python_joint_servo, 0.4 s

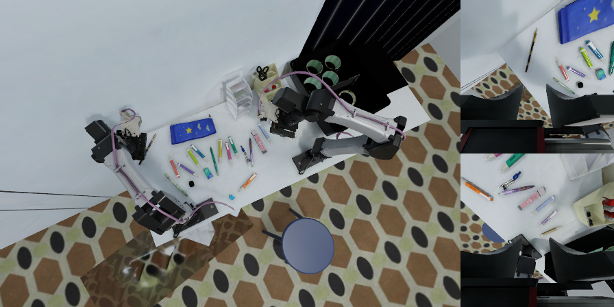R joints 41 66 68 -72 -5 -15, 152 -171 182, 20 28 -94, 84 -55 1, 63. L joints 17 92 83 -65 15 48, 317 387 160, 33 -16 -93, -54 -84 -4, 54. Camera -23 149 1023, 20 -10 -98, -44 -90 1
right.servo_j([0.713, 1.152, 1.185, -1.260, -0.086, -0.261])
right.gripper.move(0.063)
left.servo_j([0.294, 1.604, 1.457, -1.140, 0.260, 0.832])
left.gripper.move(0.054)

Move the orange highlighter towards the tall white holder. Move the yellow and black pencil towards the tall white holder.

right.servo_j([0.987, 1.224, 1.102, -1.136, -0.071, -0.230])
right.gripper.move(0.055)
left.servo_j([0.305, 1.697, 1.388, -1.047, 0.290, 1.054])
left.gripper.move(0.044)
